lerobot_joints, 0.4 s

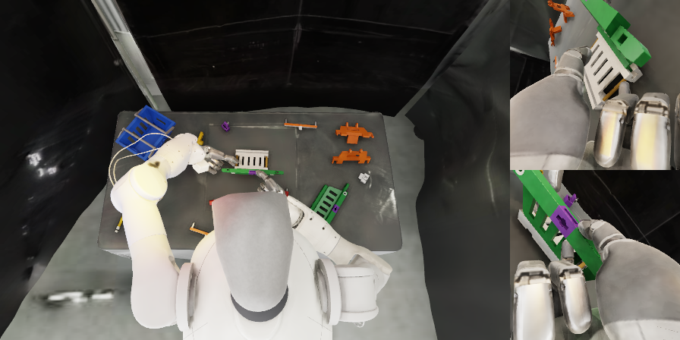R joints 13 -33 41 111 3 -57 2, 414 -18 86, 76 66 -1, 0 1 100, 19, tips -45 -80 196, -44 -106 196, -25 -77 96, -5 -80 91, 13 -87 82. L joints 92 -21 -52 57 27 27 -22, 464 80 54, -38 -87 -30, 18 25 -95, 58, tips -53 63 198, -51 132 199, -25 77 98, -4 79 93, 14 85 83. Camera 47 2 1210, 32 -1 -95, -3 -100 0
{"right_j1.pos": 13.4, "right_j2.pos": -33.2, "right_j3.pos": 41.3, "right_j4.pos": 110.8, "right_j5.pos": 3.5, "right_j6.pos": -56.8, "right_j7.pos": 2.4, "right_grip.pos": 20, "right_thumb_x.pos": -45.3, "right_thumb_y.pos": -80.1, "right_thumb_z.pos": 196.4, "right_index_x.pos": -43.5, "right_index_y.pos": -106.4, "right_index_z.pos": 196.2, "right_middle_x.pos": -25.5, "right_middle_y.pos": -77.5, "right_middle_z.pos": 96.4, "right_ring_x.pos": -5.3, "right_ring_y.pos": -80.4, "right_ring_z.pos": 90.8, "right_little_x.pos": 12.9, "right_little_y.pos": -86.6, "right_little_z.pos": 81.5, "left_j1.pos": 91.8, "left_j2.pos": -21.1, "left_j3.pos": -52.2, "left_j4.pos": 56.7, "left_j5.pos": 26.6, "left_j6.pos": 27.4, "left_j7.pos": -21.6, "left_grip.pos": 61, "left_thumb_x.pos": -52.8, "left_thumb_y.pos": 62.7, "left_thumb_z.pos": 198.3, "left_index_x.pos": -51.1, "left_index_y.pos": 131.5, "left_index_z.pos": 198.7, "left_middle_x.pos": -25.3, "left_middle_y.pos": 77.1, "left_middle_z.pos": 98.0, "left_ring_x.pos": -4.1, "left_ring_y.pos": 79.2, "left_ring_z.pos": 93.2, "left_little_x.pos": 14.4, "left_little_y.pos": 84.7, "left_little_z.pos": 82.5}

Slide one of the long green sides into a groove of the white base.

{"right_j1.pos": 15.0, "right_j2.pos": -32.8, "right_j3.pos": 39.4, "right_j4.pos": 110.2, "right_j5.pos": 5.7, "right_j6.pos": -57.3, "right_j7.pos": 4.8, "right_grip.pos": 0, "right_thumb_x.pos": -45.2, "right_thumb_y.pos": -80.1, "right_thumb_z.pos": 196.4, "right_index_x.pos": -43.5, "right_index_y.pos": -106.2, "right_index_z.pos": 196.1, "right_middle_x.pos": -25.5, "right_middle_y.pos": -77.5, "right_middle_z.pos": 96.4, "right_ring_x.pos": -5.3, "right_ring_y.pos": -80.4, "right_ring_z.pos": 90.8, "right_little_x.pos": 12.9, "right_little_y.pos": -86.6, "right_little_z.pos": 81.5, "left_j1.pos": 91.9, "left_j2.pos": -21.1, "left_j3.pos": -52.2, "left_j4.pos": 56.7, "left_j5.pos": 26.6, "left_j6.pos": 27.4, "left_j7.pos": -21.6, "left_grip.pos": 65, "left_thumb_x.pos": -52.9, "left_thumb_y.pos": 62.8, "left_thumb_z.pos": 198.2, "left_index_x.pos": -50.9, "left_index_y.pos": 131.2, "left_index_z.pos": 198.7, "left_middle_x.pos": -25.3, "left_middle_y.pos": 77.1, "left_middle_z.pos": 98.0, "left_ring_x.pos": -4.1, "left_ring_y.pos": 79.2, "left_ring_z.pos": 93.2, "left_little_x.pos": 14.4, "left_little_y.pos": 84.7, "left_little_z.pos": 82.5}
